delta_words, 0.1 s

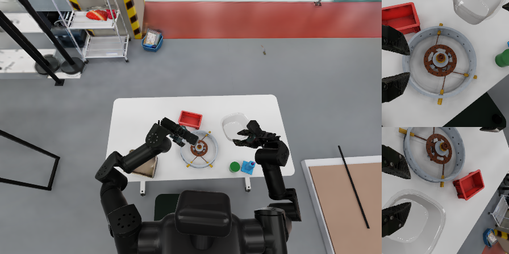R 281 1064 410, -50 77 40, 63 0 78, 45. L -12 1054 383, 26 96 7, -51 20 -84, 35. Camera 1227, 1 91 41, 100 -2 0

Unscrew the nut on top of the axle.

R right 0 close 2 L right 18 down 8 near 1 cw 9 tipleft 4 close 1
